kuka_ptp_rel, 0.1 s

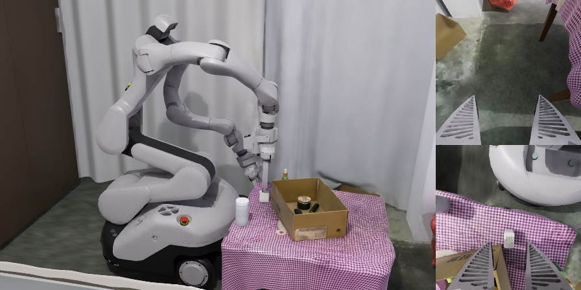R joints 57 -27 -137 -88 -17 39 39, 472 -140 94, 0 0 -100, -17 99 0, 68. L joints 67 1 1 -102 1 55 0, 433 230 -143, 50 1 -86, -2 -100 -2, 119. Base. Camera 683 -1845 878, -22 91 -34, 97 24 0

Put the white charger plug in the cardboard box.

R: PTP_REL {A1 -0.38, A2 0.16, A3 0.02, A4 0.52, A5 0.02, A6 -0.30, A7 0.01}
R: GRIP(63.0)
